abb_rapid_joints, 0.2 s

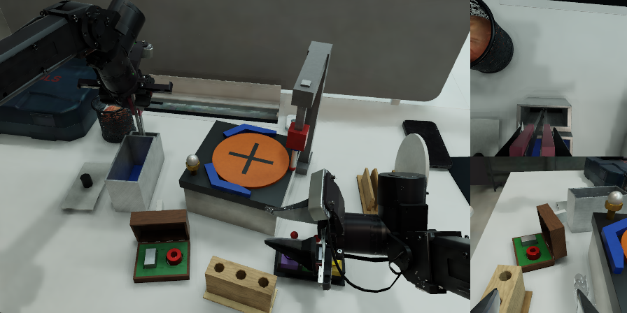R joints 14 95 46 13 -71 -36, 306 -67 136, 3 98 -20, 100 -3 1, 49. L joints -9 123 125 -63 -8 -13, 526 249 161, 44 8 -89, 13 -99 -3, 19. Camera -26 -71 606, 70 15 -70, 20 -98 0
T_ROB_R: MoveAbsJ [13.7,94.6,45.9,13.1,-71.1,-36.2], vmax, fine, tool0;
T_ROB_R: g_MoveTo 49.2;
T_ROB_L: MoveAbsJ [-8.8,123.5,125.0,-63.3,-8.4,-13.1], vmax, fine, tool0;
T_ROB_L: g_MoveTo 19.3;

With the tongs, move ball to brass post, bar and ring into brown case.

T_ROB_R: g_MoveTo 49.7;
T_ROB_L: MoveAbsJ [-8.9,122.4,122.4,-60.4,-8.3,-13.4], vmax, fine, tool0;
T_ROB_L: g_MoveTo 5.4;
